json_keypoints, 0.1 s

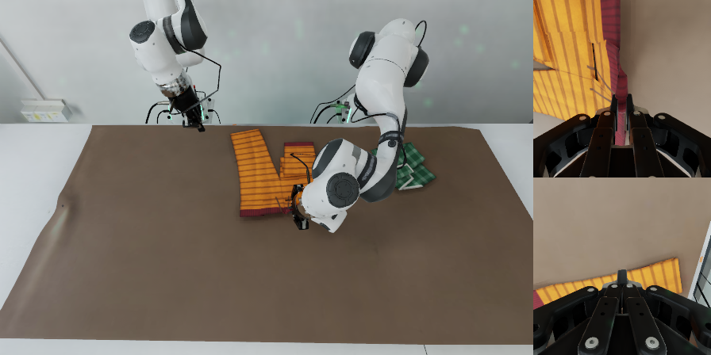R 335 -258 161, 0 25 -97, -100 7 2, 0. L 590 42 71, -38 -21 -90, 91 11 -41, 11. Camera 1052 -40 879, -59 0 -81, -1 100 1
{"right": {"points": [335.1, -287.6, 277.4, 345.1, -258.7, 161.0, 325.1, -257.3, 161.3]}, "left": {"points": [635.4, 67.0, 179.0, 604.2, 43.7, 64.4, 575.7, 40.4, 77.1]}}

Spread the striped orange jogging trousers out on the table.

{"right": {"points": [335.2, -287.6, 277.4, 345.2, -258.7, 161.0, 325.3, -257.3, 161.3]}, "left": {"points": [648.9, 83.0, 161.5, 611.4, 61.9, 49.0, 593.2, 59.9, 57.2]}}
